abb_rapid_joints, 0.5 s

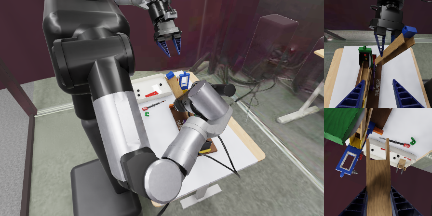R joints -7 -55 10 -124 -92 64 12, 277 -97 275, 14 73 -67, -93 -14 -34, 34. L joints -39 74 -28 -122 119 52 140, 305 43 399, -1 -86 -51, -100 1 0, 45. Camera -19 -605 821, 26 64 -72, 92 -38 0
T_ROB_R: MoveAbsJ [-7.0,-55.0,10.0,-124.4,-92.1,64.2,11.6], vmax, fine, tool0;
T_ROB_R: g_MoveTo 33.8;
T_ROB_L: MoveAbsJ [-38.9,73.5,-28.1,-121.8,118.8,52.5,140.0], vmax, fine, tool0;
T_ROB_L: g_MoveTo 44.6;

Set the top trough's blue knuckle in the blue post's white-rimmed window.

T_ROB_R: MoveAbsJ [-17.4,-49.8,13.7,-118.9,-97.9,66.3,24.3], vmax, fine, tool0;
T_ROB_R: g_MoveTo 0.0;
T_ROB_L: MoveAbsJ [-38.7,73.4,-27.8,-121.7,118.7,52.6,139.9], vmax, fine, tool0;
T_ROB_L: g_MoveTo 45.7;
